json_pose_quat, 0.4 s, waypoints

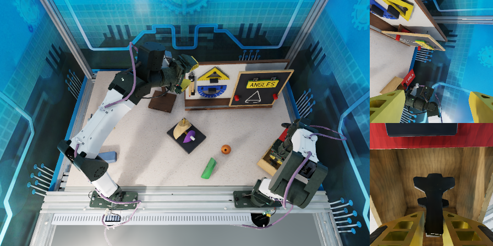R 161 -408 75, -2 2 -100, -68 -74 0, 17. L 342 -25 427, 49 -76 -42, 22 -35 91, 64. Camera -158 -4 961, 50 0 -87, -1 -100 -1
{"right": {"position": [0.161, -0.408, 0.075], "rotation": [0.005, -0.932, 0.363, 0.013], "gripper": 0.017}, "left": {"position": [0.342, -0.025, 0.427], "rotation": [0.518, 0.808, 0.236, 0.154], "gripper": 0.064}}

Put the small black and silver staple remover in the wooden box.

{"right": {"position": [0.167, -0.412, 0.066], "rotation": [0.002, -0.932, 0.363, -0.007], "gripper": 0.010}, "left": {"position": [0.341, -0.026, 0.427], "rotation": [0.519, 0.806, 0.240, 0.156]}}
